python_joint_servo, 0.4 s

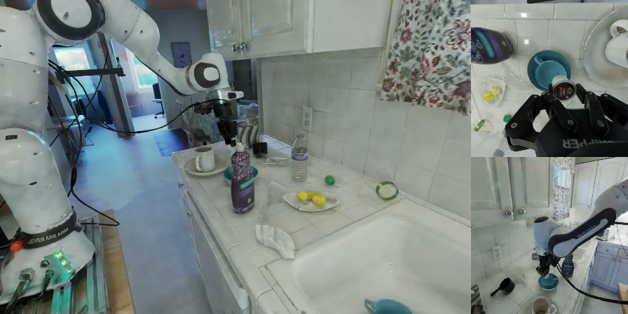R joints 16 18 -4 -109 -13 126 24, 612 94 161, 3 -20 -98, 6 98 -20, 50. Camera 187 -693 476, 45 80 -39, 85 -52 -8
arm.servo_j([0.285, 0.315, -0.074, -1.895, -0.222, 2.198, 0.412])
arm.gripper.move(0.050)

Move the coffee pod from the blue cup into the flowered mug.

arm.servo_j([0.360, 0.237, 0.035, -1.926, -0.031, 2.172, 0.461])
arm.gripper.move(0.010)
